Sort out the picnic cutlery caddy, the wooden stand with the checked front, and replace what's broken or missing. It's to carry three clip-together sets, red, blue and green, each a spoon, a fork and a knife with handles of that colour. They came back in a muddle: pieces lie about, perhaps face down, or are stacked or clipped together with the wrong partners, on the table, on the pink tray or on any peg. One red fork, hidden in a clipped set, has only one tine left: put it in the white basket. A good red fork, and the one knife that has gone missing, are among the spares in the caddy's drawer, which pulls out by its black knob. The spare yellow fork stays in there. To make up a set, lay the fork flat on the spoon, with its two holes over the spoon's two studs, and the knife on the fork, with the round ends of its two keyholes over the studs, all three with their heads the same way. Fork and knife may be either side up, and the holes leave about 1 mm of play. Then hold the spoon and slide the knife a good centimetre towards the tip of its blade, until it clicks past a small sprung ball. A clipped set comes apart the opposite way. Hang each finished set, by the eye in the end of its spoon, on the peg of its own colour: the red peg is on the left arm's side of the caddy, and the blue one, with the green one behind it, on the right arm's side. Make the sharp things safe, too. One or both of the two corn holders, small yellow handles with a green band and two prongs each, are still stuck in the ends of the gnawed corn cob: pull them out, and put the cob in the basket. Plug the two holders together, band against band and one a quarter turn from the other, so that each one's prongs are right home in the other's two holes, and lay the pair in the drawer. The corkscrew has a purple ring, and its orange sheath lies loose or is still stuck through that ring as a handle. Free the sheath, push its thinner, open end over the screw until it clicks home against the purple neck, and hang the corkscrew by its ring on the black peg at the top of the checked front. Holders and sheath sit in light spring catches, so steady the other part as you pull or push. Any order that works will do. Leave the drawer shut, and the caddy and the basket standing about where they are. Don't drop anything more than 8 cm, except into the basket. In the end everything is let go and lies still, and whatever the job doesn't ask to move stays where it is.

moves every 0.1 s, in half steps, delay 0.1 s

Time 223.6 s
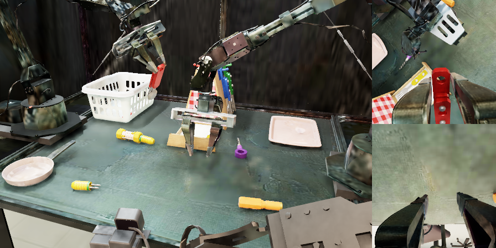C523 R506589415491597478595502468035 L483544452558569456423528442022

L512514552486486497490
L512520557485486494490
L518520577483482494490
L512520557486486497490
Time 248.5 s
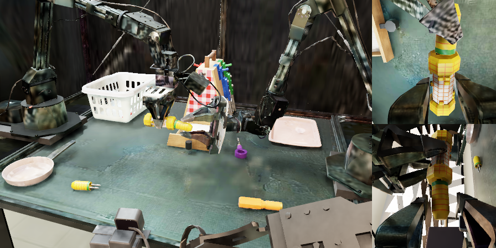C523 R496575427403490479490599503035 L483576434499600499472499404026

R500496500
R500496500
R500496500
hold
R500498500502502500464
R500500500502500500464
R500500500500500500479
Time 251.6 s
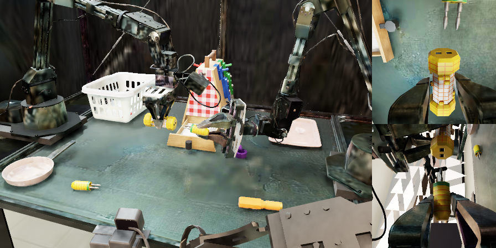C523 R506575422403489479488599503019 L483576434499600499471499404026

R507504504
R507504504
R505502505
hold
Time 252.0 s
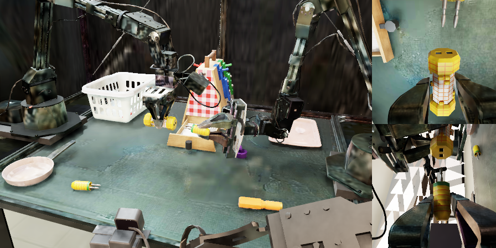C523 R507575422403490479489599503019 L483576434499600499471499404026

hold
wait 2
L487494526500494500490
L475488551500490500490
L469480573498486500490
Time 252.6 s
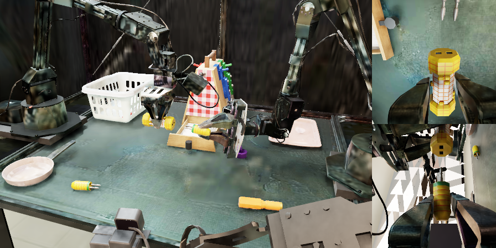C523 R507575422403490480489599503019 L480575437499600499473499404026

L480484557499488498490
L480486557500488500490
L470488561500490500490
L465484574500488500490
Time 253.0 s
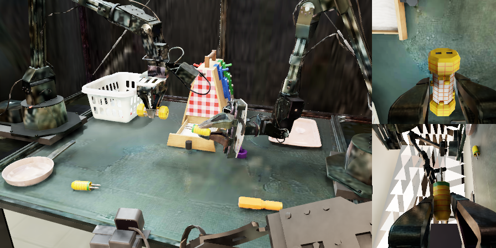C523 R507575422403490480489599503019 L476572446500600498479498402026

L480490557500490500490
L478492556500490500490
L472494563500490502490
L467490574500488500490
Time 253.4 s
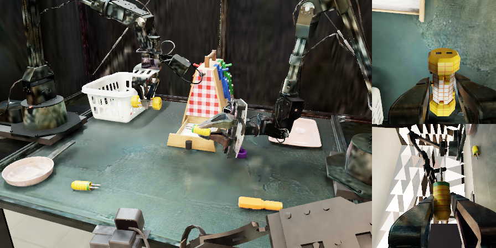C523 R507575422403490480489599503019 L471570456500600498485498401026

L478494556500490500490
L476498556500492502490
L470500563501492502490
L464498576500486502490
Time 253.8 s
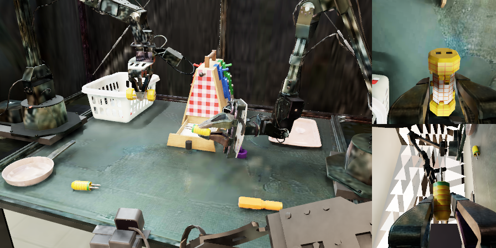C523 R507575422403490480489599503019 L466568466501600497491497400026

L476500556500490502490
L474504555501490502490
L468506560499490504490
L462506575499488504490
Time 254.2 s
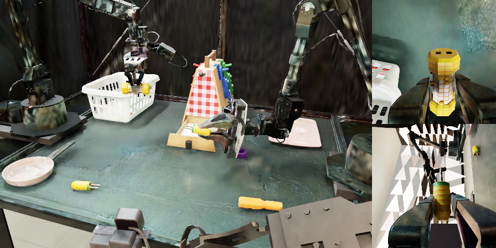C523 R507575422403490480489599503019 L461567477502600497497497400026

L476508556499490504490
L474510553499490504490
L469512558499490504490
L462514575499486504490
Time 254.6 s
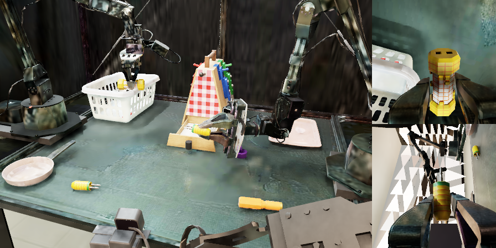C523 R507575422403490480489599503019 L455567489502600497504497400026

L474512555500488502490
L474512553500490502490
L471514559499490504490
L467516566499488504490
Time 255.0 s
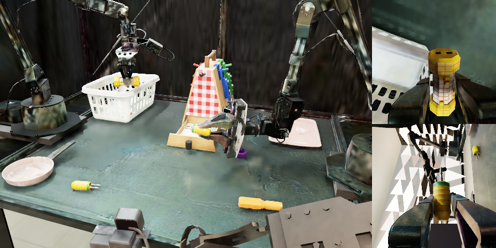C523 R507575422403490480489599503019 L450567499502600497511497401026

L474514555499488504490
L482522537499494504490
L487532526497496503490
L489536520
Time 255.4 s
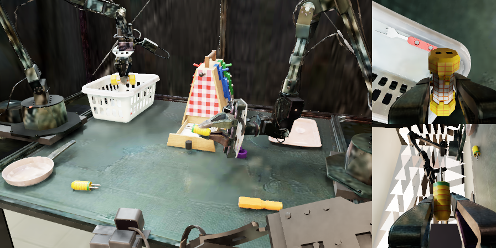C523 R507575422403490480489599503019 L446569507503600497516497401026

L489536518497496505490
L493534513497498505490
L493530511499498506490
L493528511499498506490
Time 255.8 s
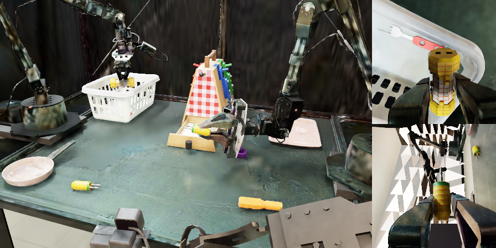C523 R507575422403490480489599503019 L445572510503600497517497402026

L493528511497498505490
L493530513497498505490
L494526509497498505490
L495520505497498505490
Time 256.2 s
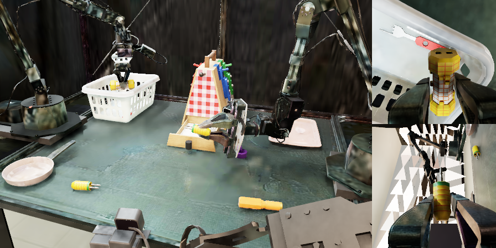C523 R507575422403490480489599503019 L444575511503600498518497402026

L498516501497500505490
L498516501497500505490
L498514501497500505490
L498514501497500505490
L498510500
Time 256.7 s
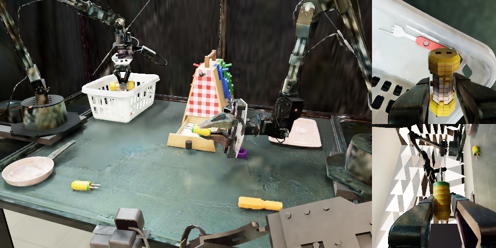C523 R507575422403490480489599503019 L444576512502600497519497402026

L498506500
hold
hold
hold
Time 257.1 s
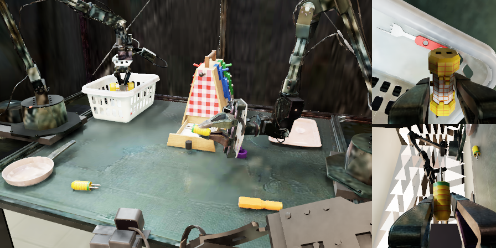C523 R507575422403490480489599503019 L444577512501600496519496402026

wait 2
L500500500500500500520
L500500500500500500520
L500500500500500500516
hold
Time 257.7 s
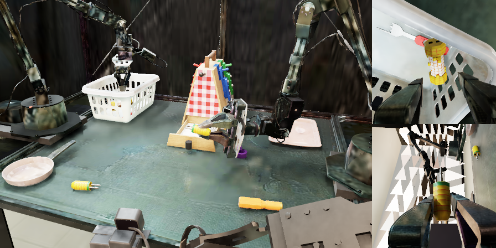C523 R507575422403490480489599503019 L444577512501600496519496402043

hold
hold
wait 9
L499470479501502496494
L496438458502502490494
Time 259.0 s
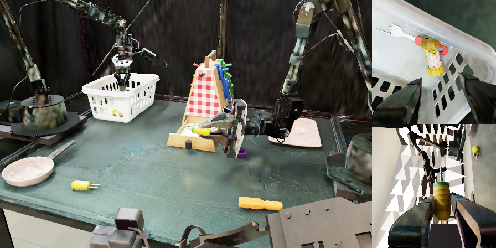C523 R507575422403490480489599503019 L443577511501600496519496402043

L499444432502504484500
L502468418502508478500
L499488413502508478500
L499494440502506484500
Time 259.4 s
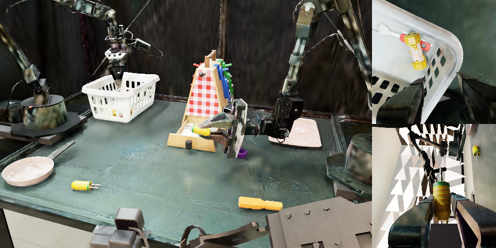C523 R507575422403490480489599503019 L443569500511599497516495401039

L499496440502506484500
L499498432501504482500
L499496415501508480500
L500498442501508486500
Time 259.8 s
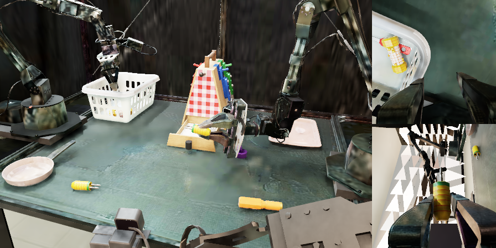C523 R507575422403490480489599503019 L442569488521598497514494401039

L498500442501508486500
L498500435502504482500
L496500417503508478500
L501500440502508484500
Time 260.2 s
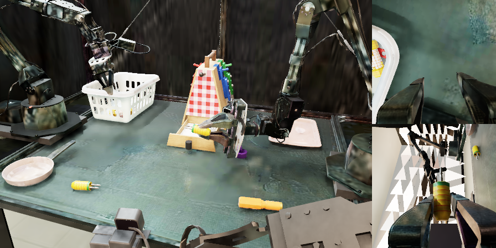C523 R507575422403490480489599503019 L442568477531595497511493401039

L500504442502510484500
L501508438502506482500
L498508417503510480500
L498506442503510486500
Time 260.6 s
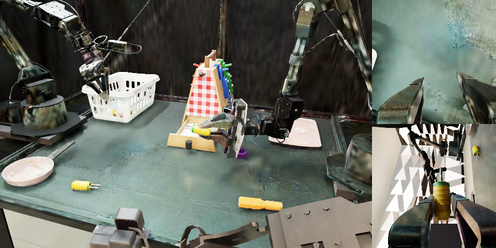C523 R507575422403490480489599503019 L441569465541591495508492401039

L500510444506510485500
L501516438504506483500
L498518419505512479500
L498514442506510485500
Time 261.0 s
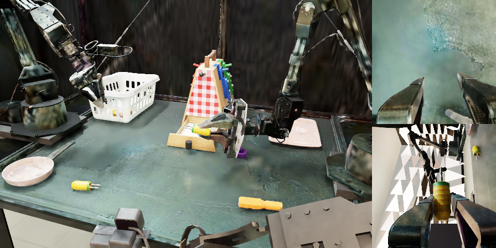C523 R507575422403490480489599503019 L441571453549587494504491401039

L498516444506510485500
L501520438505506481500
L497524421505512479500
L498516442504512484500
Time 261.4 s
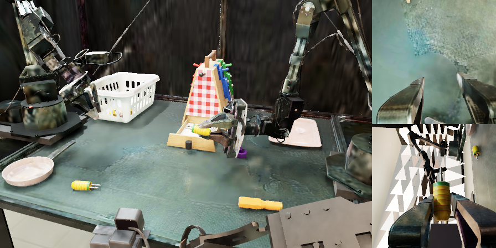C523 R507575422403490480489599503019 L440574442557582494501492400039

L500516444504510483500
L504518435503506480500
L499522415503510478500
L501512438502510482500
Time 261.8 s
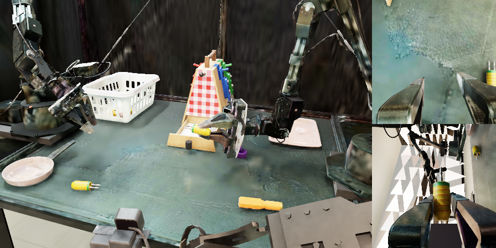C523 R507575422403490480489599503019 L439579432564577493497494400039

L501512440502508482500
L503516431501506480500
L499522415502510478500
L499514440502508484500
